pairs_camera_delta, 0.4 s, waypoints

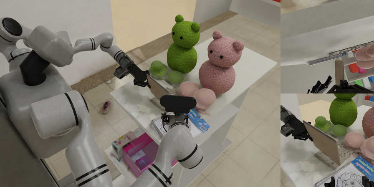R 126 83 807, 8 -12 99, 100 7 -7, 61. L 42 -34 952, 64 66 -40, 77 -59 24, 3. Camera 726, 0 -71 -71

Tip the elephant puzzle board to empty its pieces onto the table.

R: position x=+0 y=+0 z=+0 rotation rx=-0.1 ry=+0.0 rz=+0.0 grip=+1 | L: position x=-16 y=-18 z=+4 rotation rx=+13.7 ry=+7.9 rz=-7.5 grip=-3
